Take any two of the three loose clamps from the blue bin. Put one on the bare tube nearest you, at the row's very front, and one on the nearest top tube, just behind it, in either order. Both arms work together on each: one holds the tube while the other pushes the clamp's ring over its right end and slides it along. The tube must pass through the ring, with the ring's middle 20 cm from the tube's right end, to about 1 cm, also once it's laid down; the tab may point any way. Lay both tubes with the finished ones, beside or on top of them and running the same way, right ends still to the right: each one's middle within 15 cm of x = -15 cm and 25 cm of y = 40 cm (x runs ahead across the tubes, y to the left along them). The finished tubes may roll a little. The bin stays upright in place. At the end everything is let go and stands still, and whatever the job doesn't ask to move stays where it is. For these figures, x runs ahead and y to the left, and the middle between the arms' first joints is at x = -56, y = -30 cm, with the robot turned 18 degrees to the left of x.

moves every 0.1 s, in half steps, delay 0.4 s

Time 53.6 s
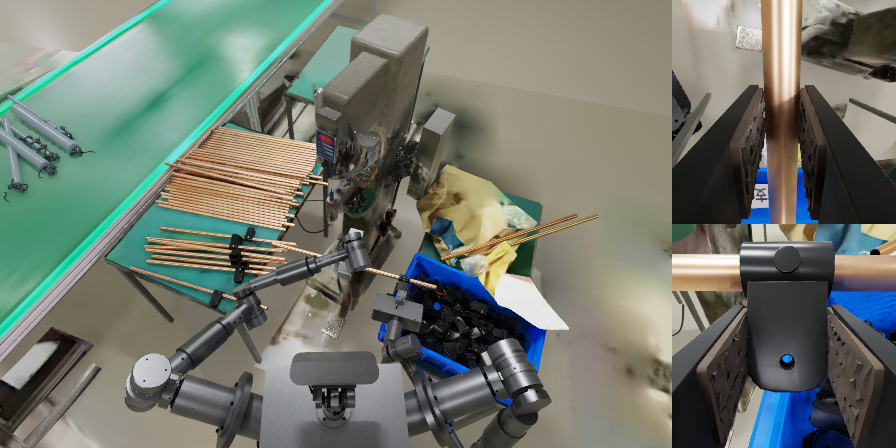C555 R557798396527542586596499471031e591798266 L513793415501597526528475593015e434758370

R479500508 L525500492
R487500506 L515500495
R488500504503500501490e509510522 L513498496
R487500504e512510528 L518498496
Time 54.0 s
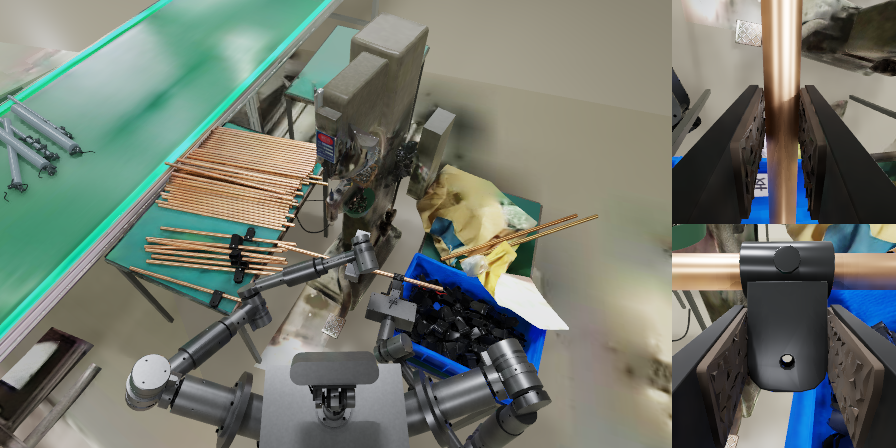C555 R552798397527540588596499470031e591800270 L518793414501597526528475593015e438756369

R491498504 L513498496
R495498503 L507500496
R496500502 L506500499
R498500501502500499517e509504513 L504500500
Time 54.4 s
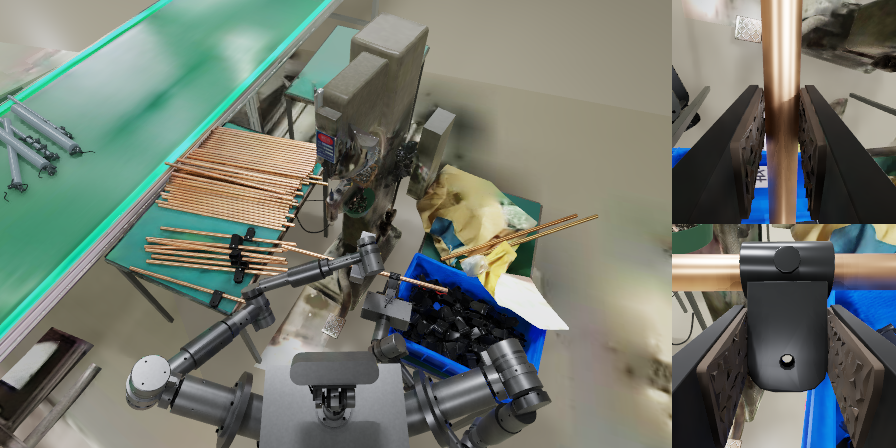C555 R549798398528538588595499470031e590801274 L522793413501596526528474593015e441754368

R500500500502500499517e511504513
R500500500499500498511
hold
hold
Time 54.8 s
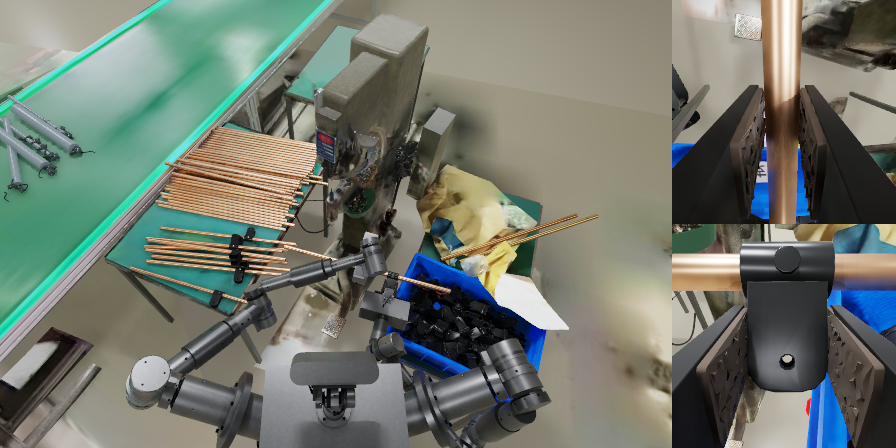C555 R548798399527538588596500470034e590802276 L524793412501596526528474593015e442753368

hold
R498494496 L499494498
R496488491 L500486500
R496486487 L500482500
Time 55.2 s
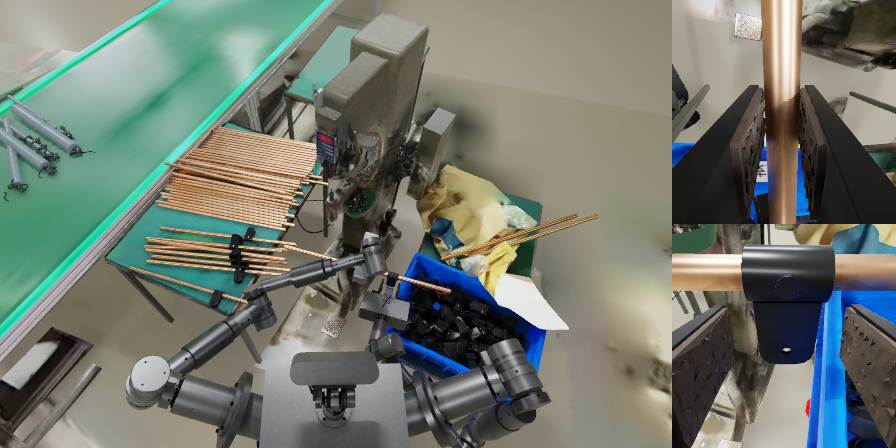C555 R548798398528538588595499470048e591802277 L524793412501596526528474593015e442753368

R496486487e507504510 L500480500
R496484487e509506513 L500482500
R496482487 L500480500
R496484488 L500482500e500480509
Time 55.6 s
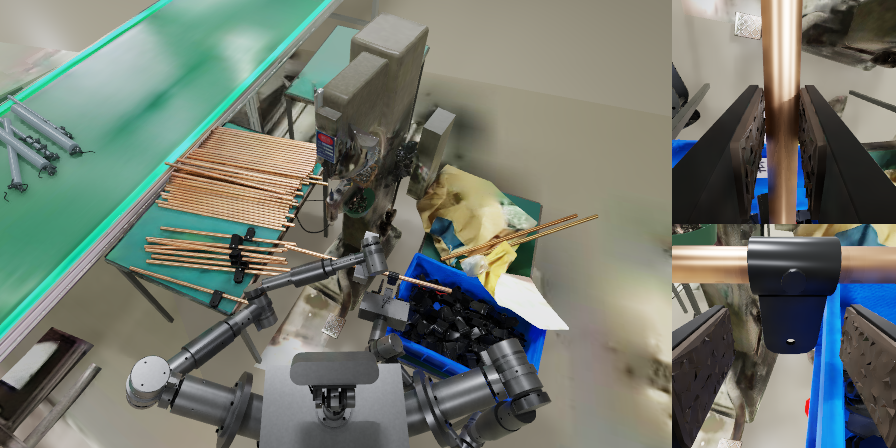C555 R547797397528538588595499470048e590802277 L524792412502597526528474593015e443752368

R497488490 L501484502e500482509
R499494494 L501490502
Re507504510
Re507504510
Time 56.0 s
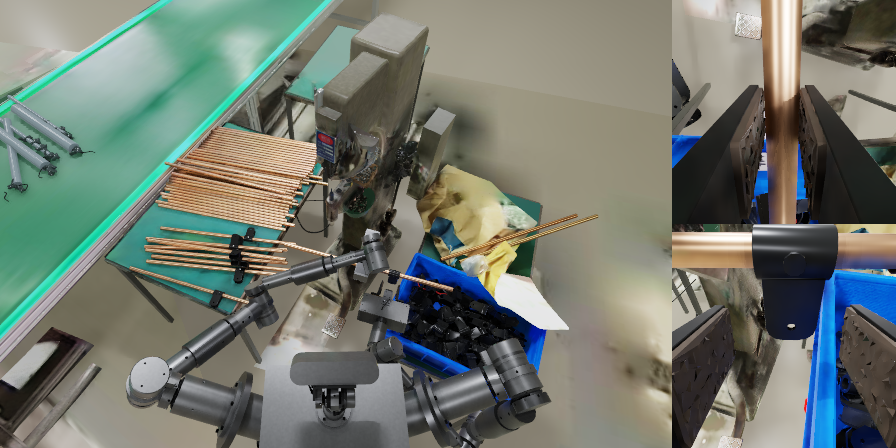C555 R546793395528538588595499470048e591803278 L524788411502597526528475593015e443750369

hold
hold
hold
L495500503e498500501
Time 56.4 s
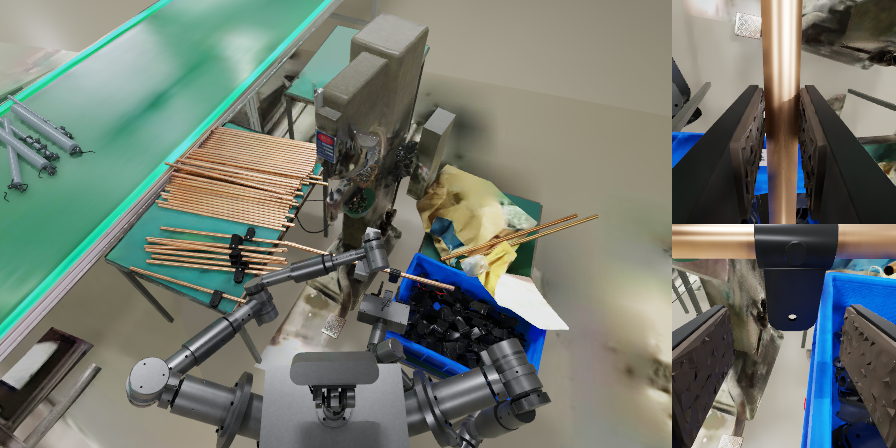C555 R546792393528538588595499470048e590803278 L525786411502597526528475593015e443748370

L484500512498502501490e492506502
L468500529498504501490e482514504
L452500542497506499490e472524507
L430504552495506498490e462532508
L410508562492504497490e452538506
L390512570494504496490e446542504
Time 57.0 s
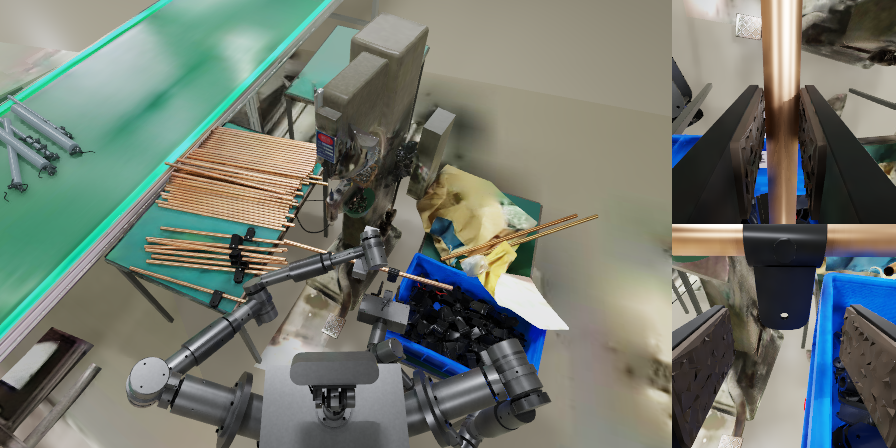C555 R546792393528538588595499470048e591803279 L522786413502597525530475592015e442749370

L367518575495504498490e438548502
L345526574494502501490e434550497
L324536567491500500490e430554490
L303542557492498502490e426556485
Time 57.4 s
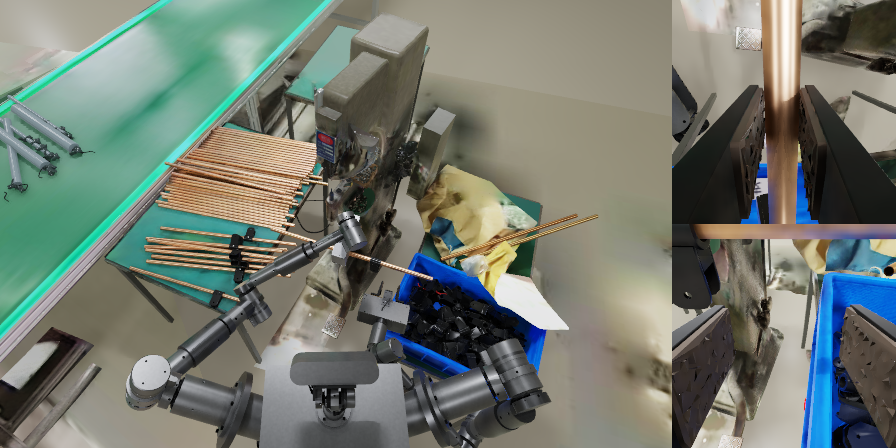C555 R546792393528538588595499470048e590803279 L506786426505598522534478591015e433756371

L285550544493496504490e422556478
L272556526491494504490e421556472
L261560504489494505490e423552467
L261560482489492505490e425550461
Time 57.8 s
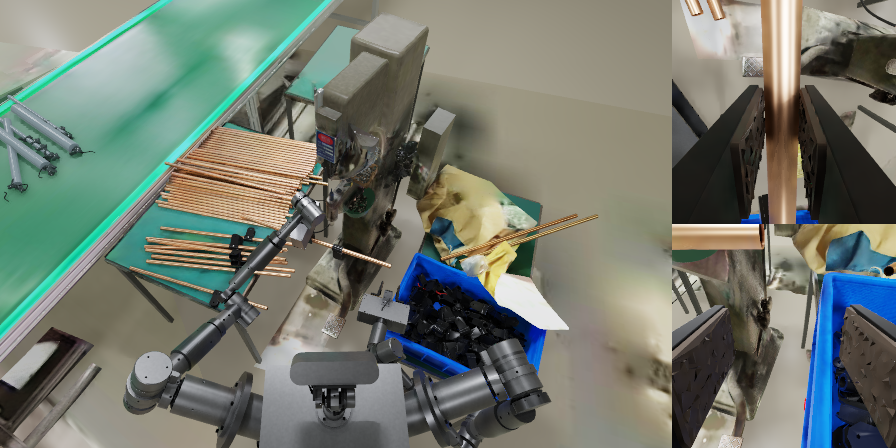C555 R546792393528538588595499470048e590803279 L472792441505598517537482591015e419767370

L266556460488490508490e429544459
L275554442487492509490e432540458
L292548427486492507490e438534457
L314538418487490506490e446530458
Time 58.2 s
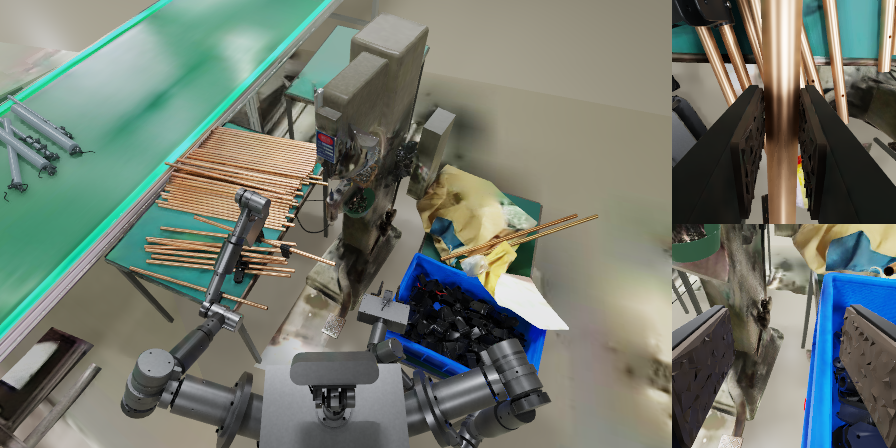C555 R546792393528538588595499470048e590803279 L422803445501599511535489593015e403778364

L338532415489490505490e451526460
L364526420488492504490e460520464
L394518430490494503490e468514471
L427510447495496503490e478510478
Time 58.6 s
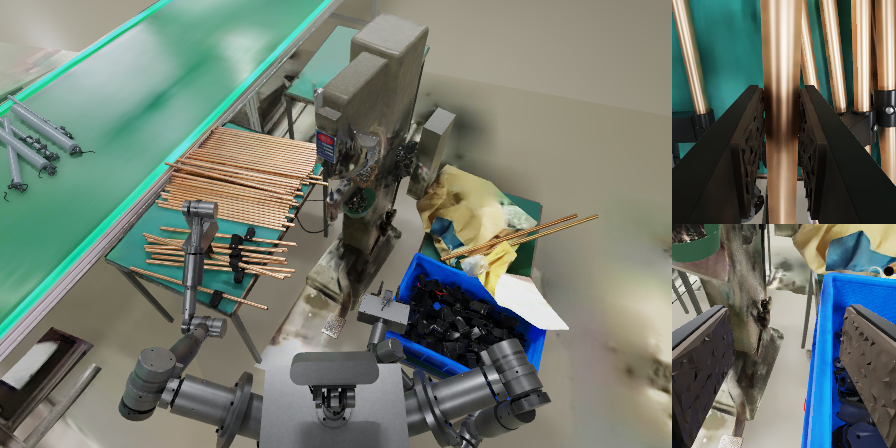C555 R546792393528538588595499470048e590803279 L376813432495600502531500595015e389786356

L457506468e487506487
L485504487e496502496
hold
hold
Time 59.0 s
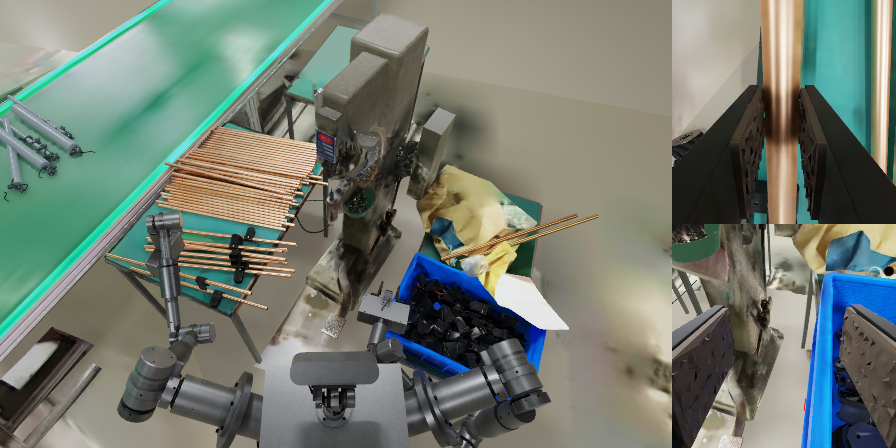C555 R546792393528538588595499470048e590803279 L349818417492600495526507596015e381790349

hold
hold
L500506500
L500510500
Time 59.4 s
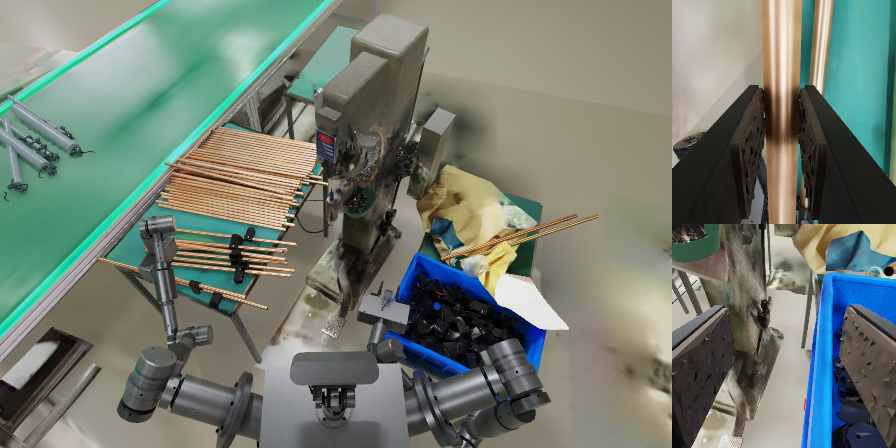C555 R546792393528538588595499470048e590803279 L346818414492599494526508596015e380791347

L499518498
L500526500
L500528500
L500528500
L499526498
L499526498
L501520506
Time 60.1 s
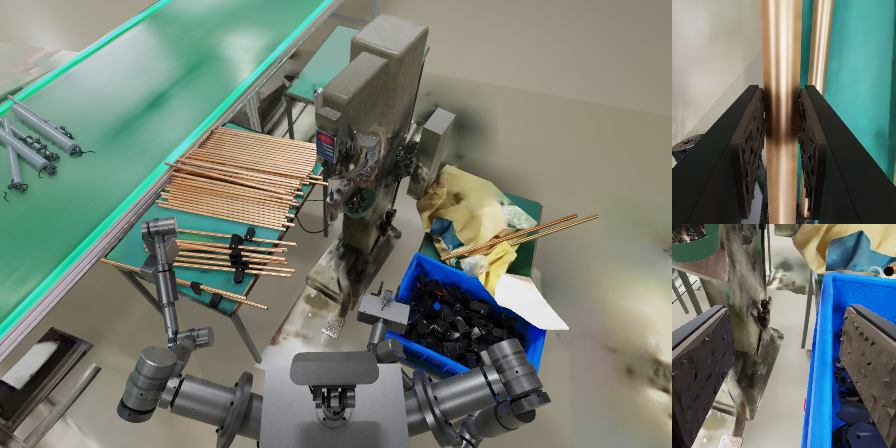C555 R546792393528538588595499470048e590803279 L346822414492600494526508596015e381792345

L504514513
L508510521
L508504525
L508504525
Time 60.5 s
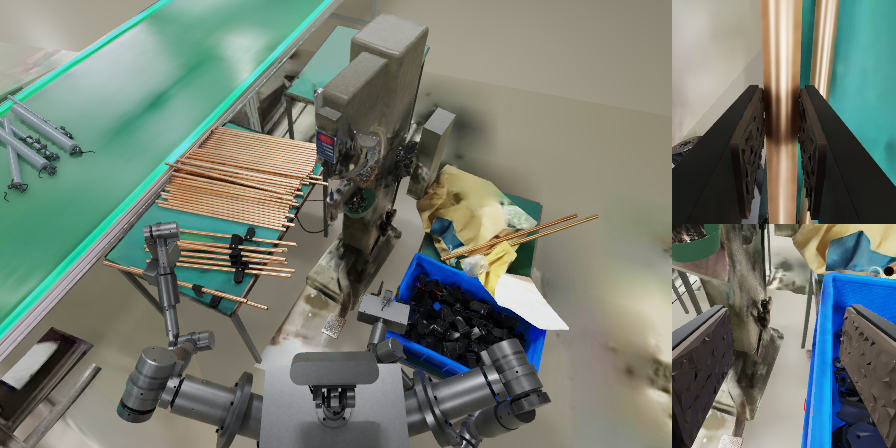C555 R546792393528538588595499470048e590803279 L346828414492599494526508596015e381793344

L507508523
L507510523
L506514521
L506514521
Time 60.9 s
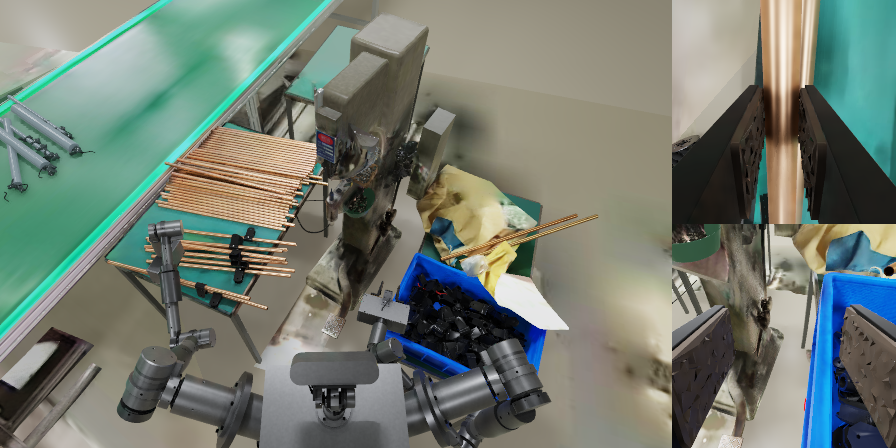C555 R546792393528538588595499470048e590803279 L347830418492599494526508596015e382792346

L505516520
L505518515
L504522513
L504522512
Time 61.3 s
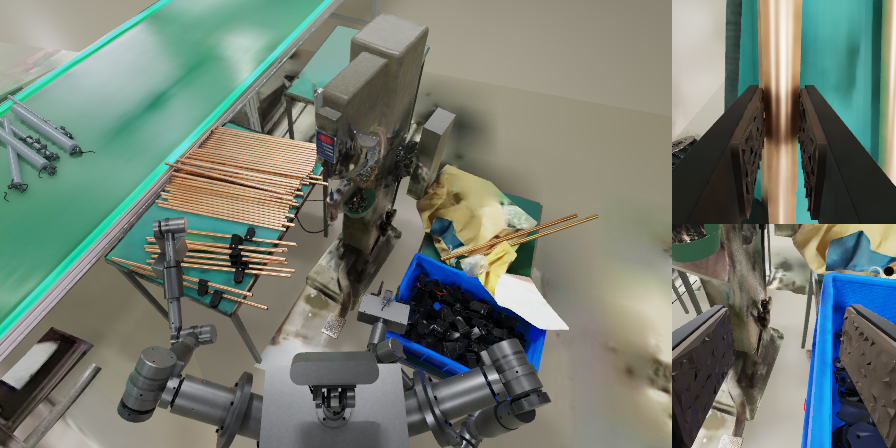C555 R546792393528538588595499470048e590803279 L349833423492599494526508596015e382791348

L502522508
L502518504
L501514502
L500510500
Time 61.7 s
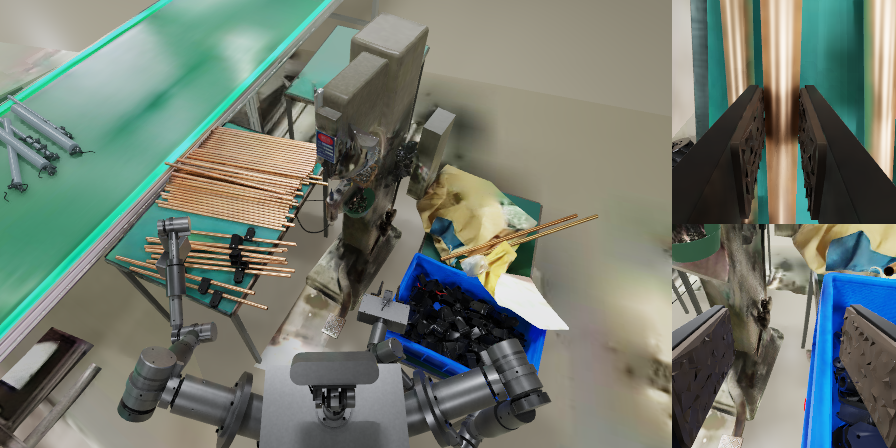C555 R546792393528538588595499470048e590803279 L350837426492599494526508596015e383790349

L499506498
L500502500498498501514
hold
L500500500500500500494
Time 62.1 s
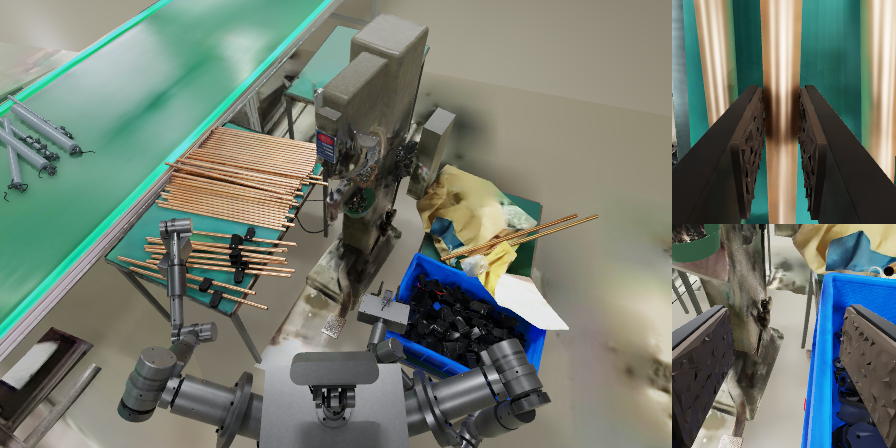C555 R546792393528538588595499470048e590803279 L350840428492599494526508596015e383790349

L500500500500500500488
hold
hold
hold
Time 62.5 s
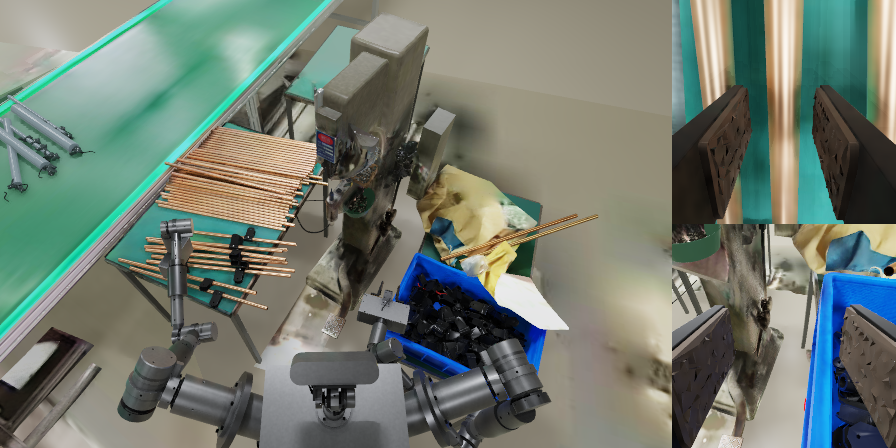C555 R546792393528538588595499470048e590803279 L350841427492599493525509596025e383790349

hold
L500494500500500500507
L500486500500500500507
L500478500500500500507
L500474500500500500505
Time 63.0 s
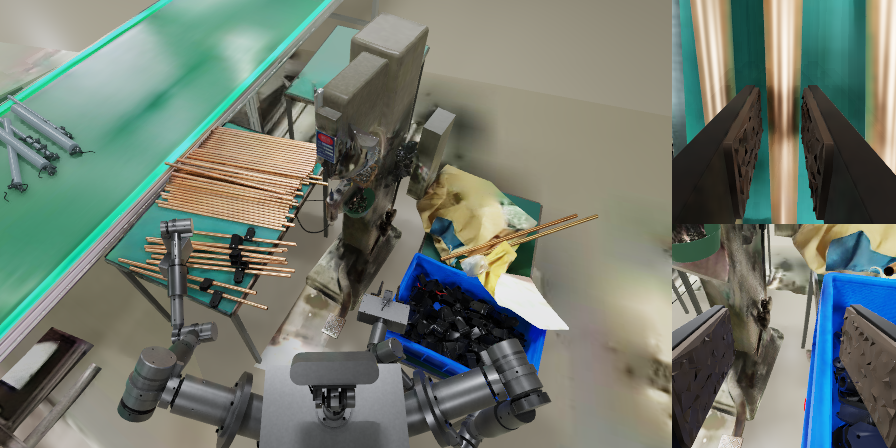C555 R546792393528538588595499470048e590803279 L350841428492599493525508597018e383790350

L500474500500500500529
L500474500500500500528
L500478500500502500531
L499480503500502500521
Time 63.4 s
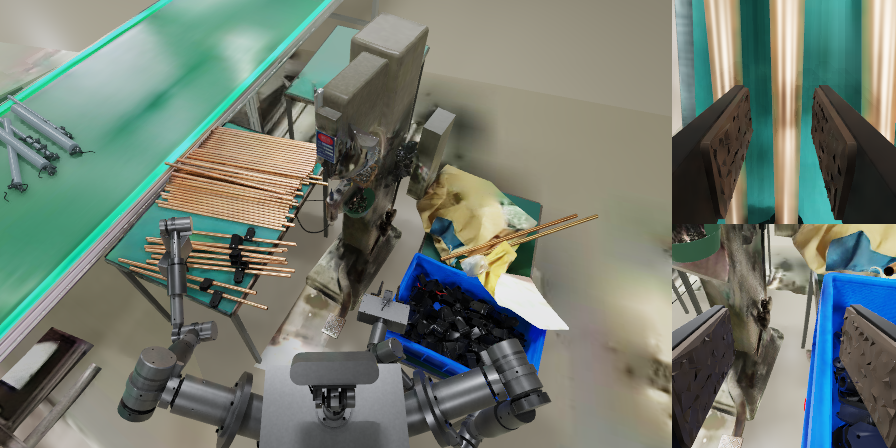C555 R546792393528538588595499470048e590803279 L350838427492599493525509597028e383789350

L498488501500500500505
L500496500
hold
hold
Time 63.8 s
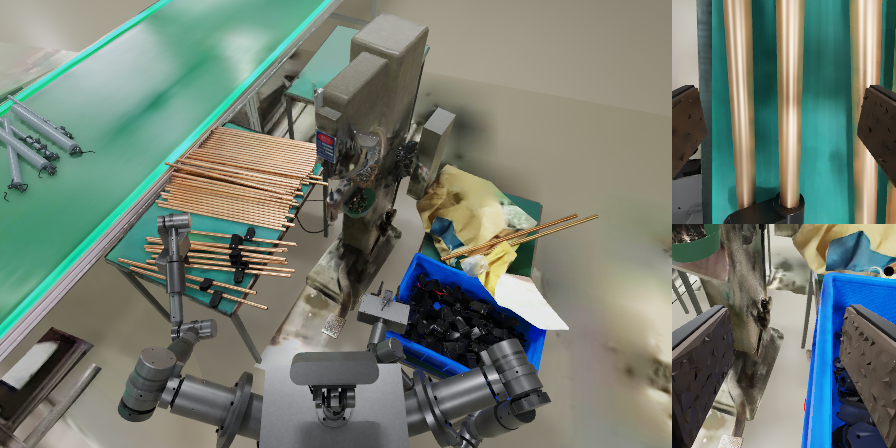C555 R546792393528538588595499470048e590803279 L350833427492599493525509596075e383788352

hold
L514486497e509502500
L552452492503500496500e528504502
L592414479506500495500e550506502
L616394463507500492500e563506502
L617396449508502489500e567504500
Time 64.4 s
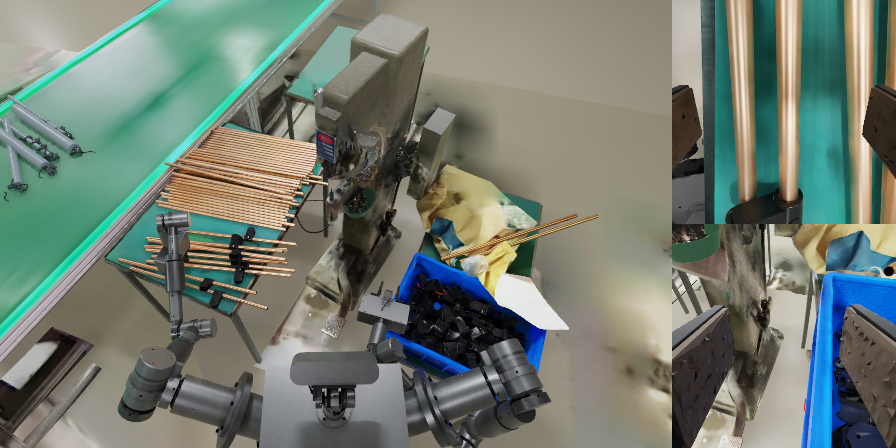C555 R546792393528538588595499470048e590803279 L350831427491599493525509596078e384788352

L596412446508502489500e557502498
L561448461504500494500e538500499
L524482486e516500501
L504496500
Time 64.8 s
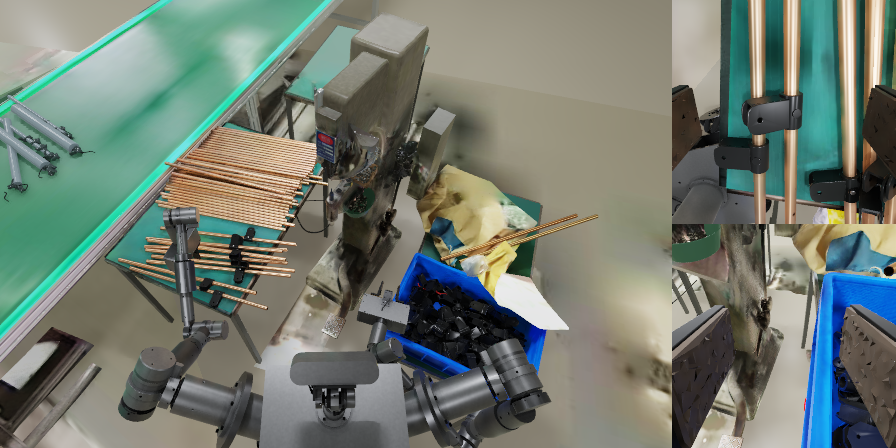C555 R546792393528538588595499470048e590803279 L369812421496600497525503597078e393789353

hold
hold
hold
hold
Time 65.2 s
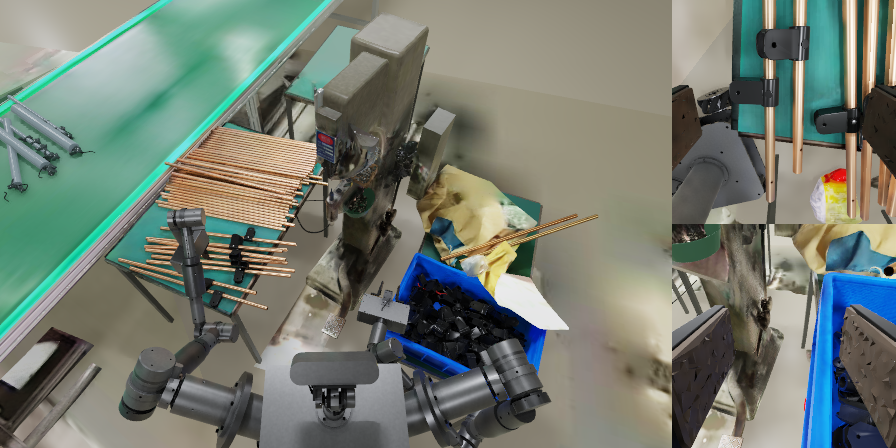C555 R546792393528538588595499470048e590803279 L380802415500600500526500597078e400789353

hold
hold
hold
hold
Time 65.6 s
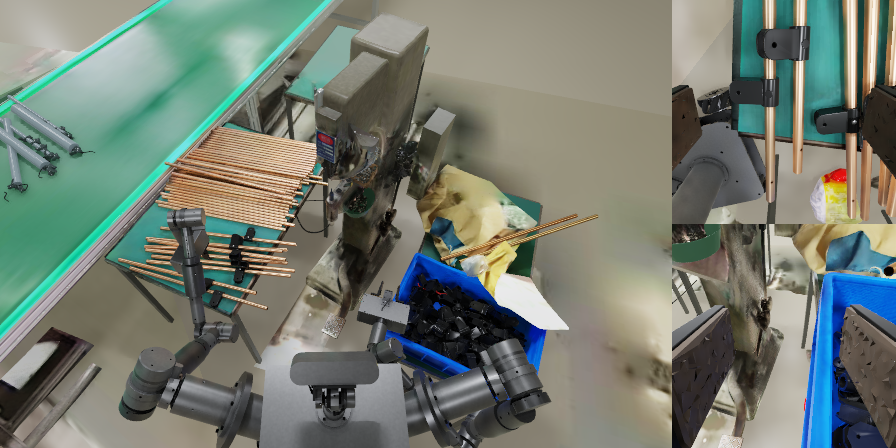C555 R546792393528538588595499470048e590803279 L380802415500600500526500597078e400789353

hold
hold
hold
hold
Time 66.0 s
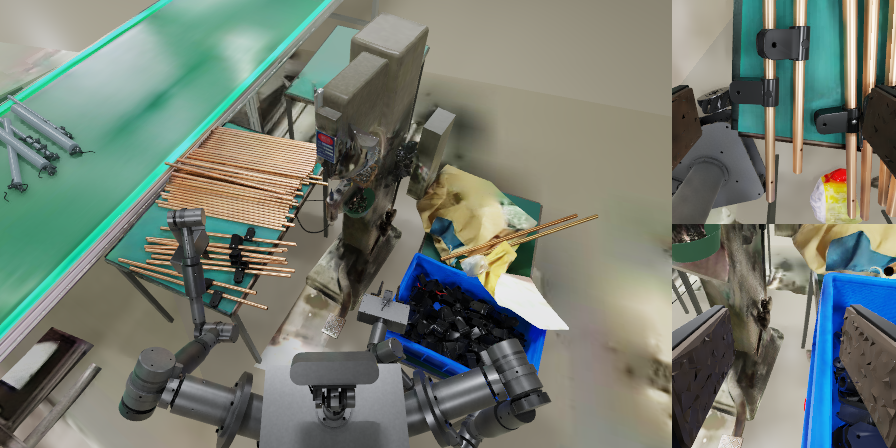C555 R546792393528538588595499470048e590803279 L380802415500600500526500597078e400789353

hold
hold
hold
hold
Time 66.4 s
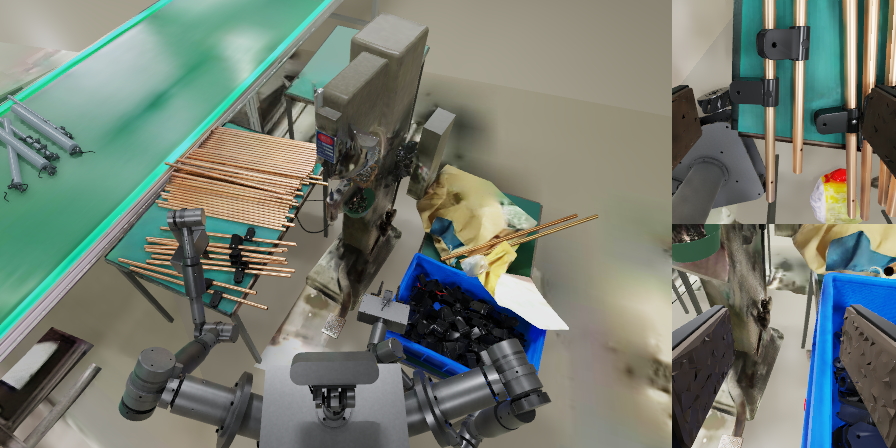C555 R546792393528538588595499470048e590803279 L380802415500600500526500597078e400789353

done
